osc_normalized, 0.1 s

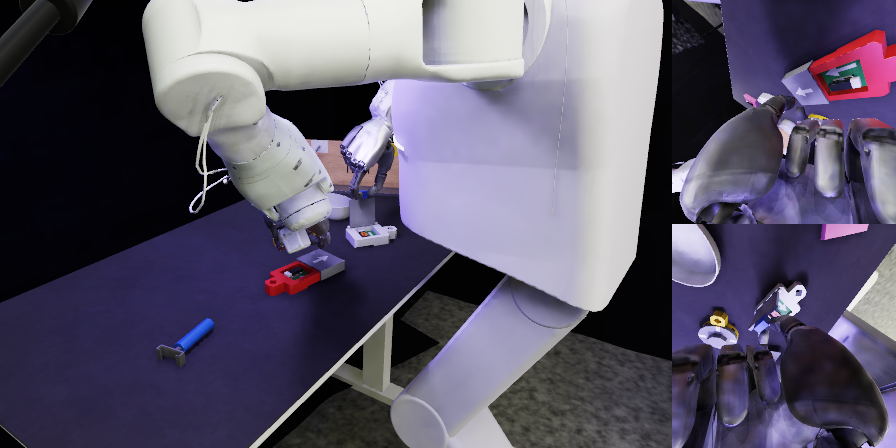R 362 -107 100, 8 -5 -100, -46 -89 1, 12, tips -41 -88 194, -38 -105 193, -21 -78 99, -1 -80 94, 19 -83 88. L 324 101 71, -13 -49 -86, 99 -12 -8, 10, tips -27 92 194, -27 110 194, -12 79 104, 7 80 96, 27 82 87. Camera -261 777 498, 57 -72 -40, -78 -62 0

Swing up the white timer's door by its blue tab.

[0.045, -0.023, -0.010, 0.000, 0.000, 0.000, 0.76, 0.000, 0.000, 0.000, 0.000, 0.000, 0.000, 0.000, 0.000, 0.000, 0.000, 0.000, 0.000, 0.000, 0.000, 0.000, -0.001, -0.001, 0.002, 0.000, 0.000, 0.000, 0.80, 0.000, 0.000, 0.000, 0.000, 0.000, 0.000, 0.000, 0.000, 0.000, 0.000, 0.000, 0.000, 0.000, 0.000, 0.000]
